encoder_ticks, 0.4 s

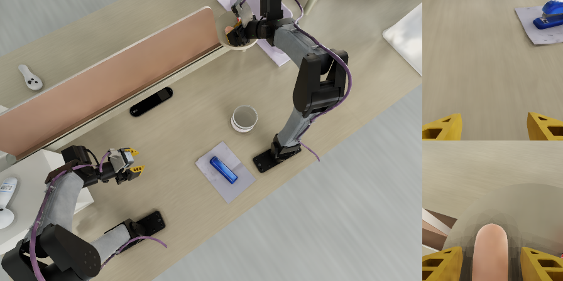R joints -16 103 78 -17 -33 -24, 490 -357 174, 74 35 -57, 40 -92 -3, 43. L joints 2 85 44 -52 57 93, 219 178 100, 0 -84 -54, -100 -1 1, 48. Camera 2 3 800, 22 -12 -97, -47 -88 1
1865,3223,2932,1853,1677,1775,43,2070,3016,2552,1455,2702,3105,48

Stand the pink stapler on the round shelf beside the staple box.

1846,3169,2965,1781,1653,1756,44,2070,3016,2552,1456,2702,3105,48
